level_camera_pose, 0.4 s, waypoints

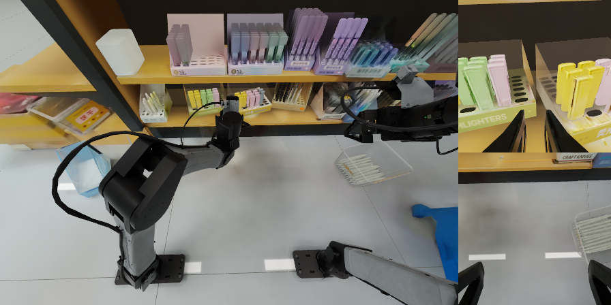R 348 272 239, 0 86 50, 100 -1 2, 98. L -2 399 471, -5 5 100, 100 1 5, 20. Camera 468, 0 84 55, 100 0 0
R587568310500586550600499502098 L500600368495505600600501505020

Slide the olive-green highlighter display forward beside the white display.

L499604369493508599600501507021
